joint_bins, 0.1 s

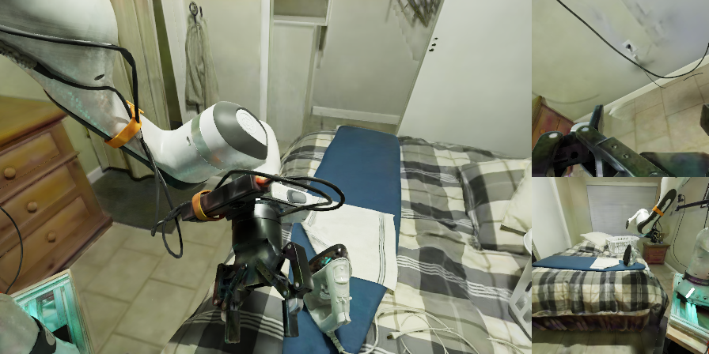R joints 5 -1 -16 -137 -59 87 3, 303 -294 365, -55 -76 -34, -49 62 -61, 89. Camera 214 -405 714, 52 62 -59, 78 -63 2

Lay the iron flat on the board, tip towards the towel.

141 143 119 123 108 129 140 255
